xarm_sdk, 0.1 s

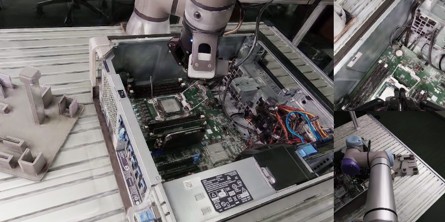R 340 -31 132, -16 22 -96, 81 59 0, 0. Camera 696 -316 491, -55 39 -74, 36 91 21
arm.set_servo_cartesian([340.2, -31.5, 132.2, 179.9, -15.5, 126.1])
arm.set_gripper_position(4)

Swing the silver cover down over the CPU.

arm.set_servo_cartesian([344.3, -17.1, 136.4, 179.9, -15.5, 143.5])
arm.set_gripper_position(0)
